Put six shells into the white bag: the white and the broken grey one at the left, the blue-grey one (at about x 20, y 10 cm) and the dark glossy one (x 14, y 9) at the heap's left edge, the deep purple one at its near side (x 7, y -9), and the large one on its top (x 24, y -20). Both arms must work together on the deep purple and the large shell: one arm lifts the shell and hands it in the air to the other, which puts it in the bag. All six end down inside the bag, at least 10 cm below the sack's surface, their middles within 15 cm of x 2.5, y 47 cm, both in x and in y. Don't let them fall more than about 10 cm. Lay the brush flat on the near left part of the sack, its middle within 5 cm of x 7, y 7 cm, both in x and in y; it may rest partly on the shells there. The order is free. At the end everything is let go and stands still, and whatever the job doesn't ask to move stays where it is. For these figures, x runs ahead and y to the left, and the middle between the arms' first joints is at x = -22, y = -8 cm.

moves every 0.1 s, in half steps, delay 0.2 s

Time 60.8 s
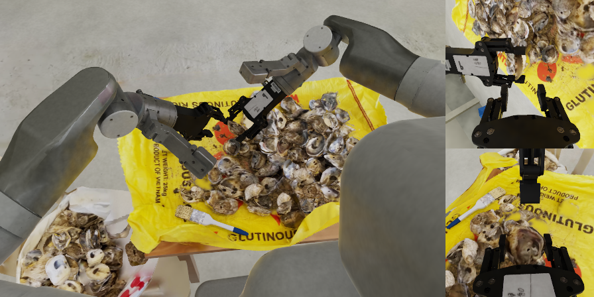C559 R507662358429556458450500587049e607608329 L500651355561571535439571464040e416606265

R500496502
hold
hold
L515516507
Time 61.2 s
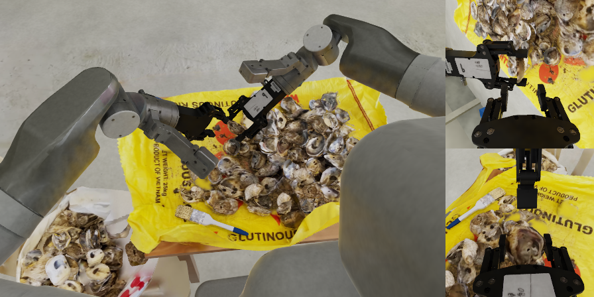C559 R507661358429557459450500587049e607606329 L500651355561571535439571464040e417607266

L530530516
L540540517
L539544519
L528532513
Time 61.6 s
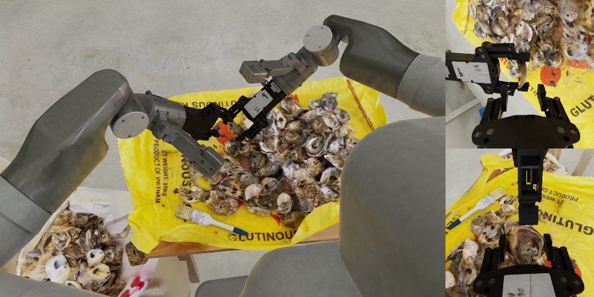C559 R507661358429557459450500587049e607606329 L505656357561571535439571464040e418609269

L515520505
L504508503500500500460
L502506500500500500460
L500502502500500500471
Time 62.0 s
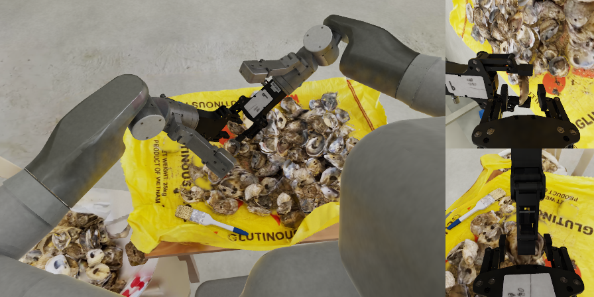C559 R507661358429557459450500587049e607606329 L509660359562571535439571464029e420612272

L500502500500500500486
L500502500500500500486
L500500500500500500486
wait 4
R500500500500500500514
R500500500500500500514
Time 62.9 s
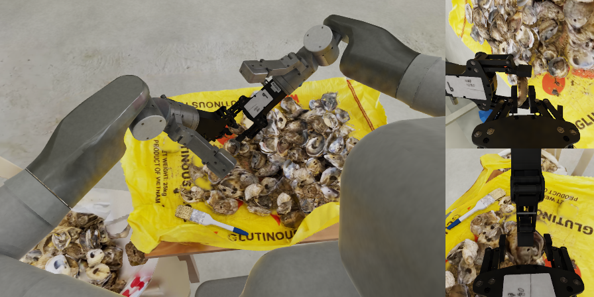C559 R507661358429557459450500587049e607606329 L509660359561571535439571464014e420612272

R500500500500500500512
hold
hold
hold
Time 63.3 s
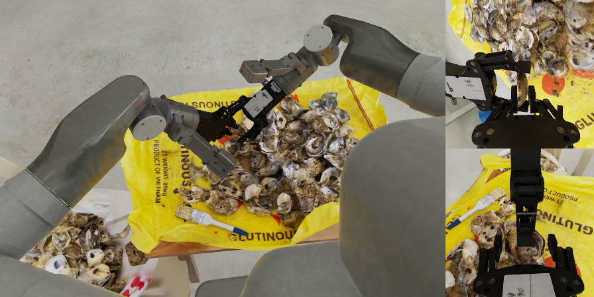C559 R507661358429557459450500587062e607606329 L509660359561571535439571464014e420612272

hold
R511490506 L489488496
R524480514 L476474487
R556464526503502496500 L437476478499498508490
R580456531503504494500 L408486471496498513490
R606458523506510487500 L383506473492496519490
